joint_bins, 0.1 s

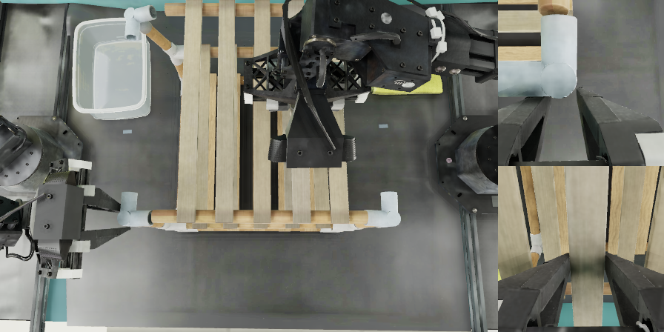R joints -4 12 -24 0 102 -95, 34 -59 286, 1 -1 -100, -1 100 -1, 23. L joints -44 -31 38 32 57 -55, -131 197 247, 0 -65 -76, -100 1 -1, 18. Camera -163 -1 811, 20 2 -98, 1 -100 -2

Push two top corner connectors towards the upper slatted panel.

128 128 128 128 128 128 0 130 129 126 127 127 130 56
